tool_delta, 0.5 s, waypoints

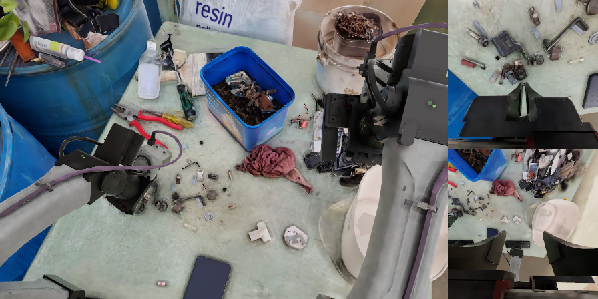R 219 518 280, 5 89 46, 99 -1 -10, 87. L -204 769 287, 18 95 25, 80 0 -60, 6. Camera 815, 0 87 49, 100 0 0

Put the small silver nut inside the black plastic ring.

R500500500 L501494509499504500494
